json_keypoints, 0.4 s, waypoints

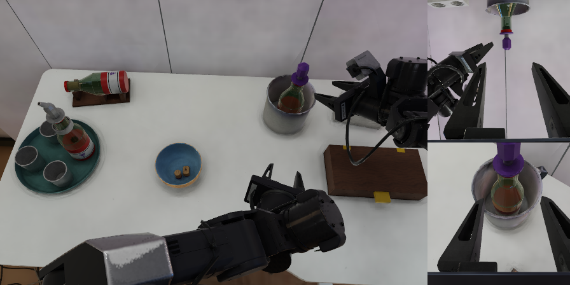R 504 -247 219, 69 52 -50, 60 -80 0, 56. L 283 -125 252, 83 -25 -50, 30 95 2, 47. Camera 52 -4 790, 48 2 -88, 4 -100 0
{"right": {"points": [420.6, -309.7, 278.7, 480.9, -216.7, 219.0, 526.5, -277.2, 219.0]}, "left": {"points": [183.5, -94.4, 311.7, 293.1, -92.8, 252.3, 272.9, -156.5, 251.1]}}

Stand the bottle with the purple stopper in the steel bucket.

{"done": true}
